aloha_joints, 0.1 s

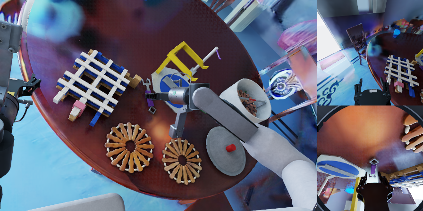R joints 38 49 -59 -93 -83 -40 46, 500 -227 38, 50 4 -87, -7 100 0, 40. L joints 8 18 3 -126 -23 60 8, 465 219 177, 81 -11 -58, -15 -99 -2, 70. Camera 136 197 697, 38 -51 -77, -22 -86 46
[0.140, 0.311, 0.048, -2.202, -0.405, 1.050, 0.132, 1.00, 0.666, 0.855, -1.035, -1.630, -1.444, -0.702, 0.802, 0.57]

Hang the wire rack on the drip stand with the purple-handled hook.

[0.140, 0.311, 0.048, -2.202, -0.405, 1.050, 0.132, 1.00, 0.677, 0.831, -1.043, -1.588, -1.463, -0.706, 0.778, 0.56]
